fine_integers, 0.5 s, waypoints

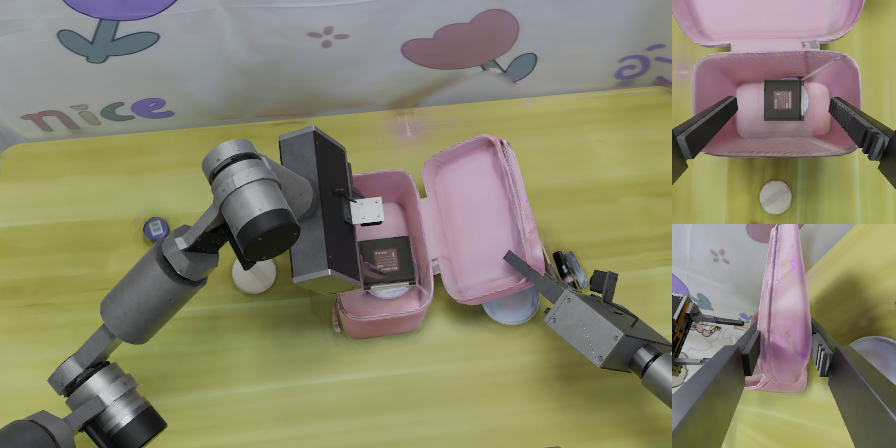R 321 -235 139, 77 51 -39, 1 -61 -79, 30. L 369 -66 137, 0 -44 -90, -100 0 -1, 76. Camera 49 13 1178, 31 -4 -95, -11 -99 0
32095,-23498,13862,-20512,4644,-9600,3040,36940,-6628,13696,19629,-19726,4666,7560

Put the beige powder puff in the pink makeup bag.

32094,-23484,13896,-20464,4643,-9534,0,37818,6420,8742,19785,-19667,4491,7505
